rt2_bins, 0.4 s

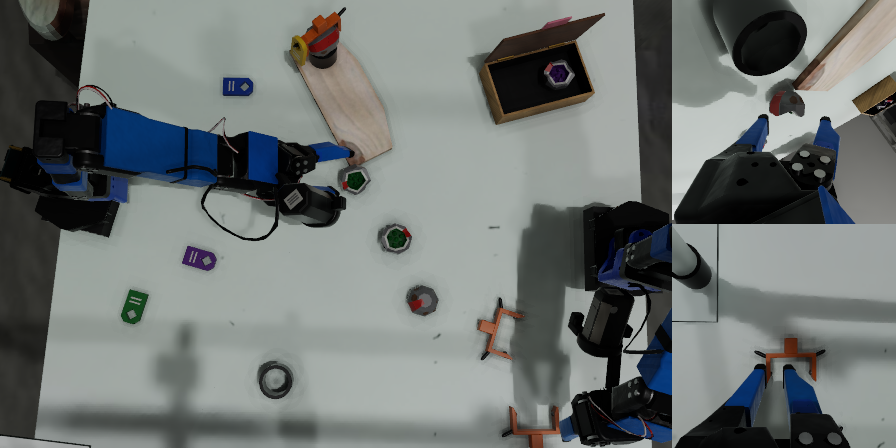R -210 -271 78, -37 6 -93, -12 99 12, 16. L 48 24 47, 10 -73 -67, 86 -27 43, 45. Camera -118 1 722, 16 2 -99, 12 -99 0

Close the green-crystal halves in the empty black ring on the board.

0 128 128 128 128 128 128 218 129 121 117 131 128 128 151
